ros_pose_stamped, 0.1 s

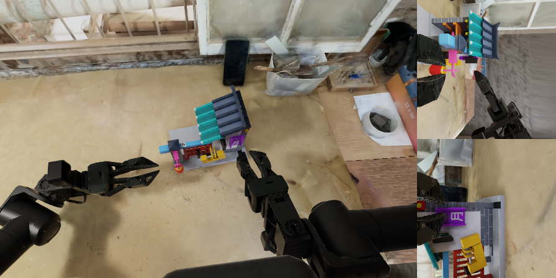R 370 -103 138, 86 11 -50, -12 99 1, 14. L 349 144 120, 13 -99 0, -99 -13 -1, 13. Camera 164 16 718, 40 -3 -91, -7 -100 0
right_pose: {position: {x: 0.3701, y: -0.1027, z: 0.1377}, orientation: {x: -0.051, y: 0.864, z: 0.033, w: 0.500}}
right_gripper: {position: 0.0143}
left_pose: {position: {x: 0.3486, y: 0.1443, z: 0.1198}, orientation: {x: 0.530, y: -0.470, z: 0.535, w: 0.460}}
left_gripper: {position: 0.0132}

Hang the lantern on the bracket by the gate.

right_pose: {position: {x: 0.3701, y: -0.1025, z: 0.1378}, orientation: {x: -0.051, y: 0.864, z: 0.033, w: 0.500}}
right_gripper: {position: 0.0176}
left_pose: {position: {x: 0.3478, y: 0.1445, z: 0.1198}, orientation: {x: 0.529, y: -0.470, z: 0.535, w: 0.461}}
left_gripper: {position: 0.0168}
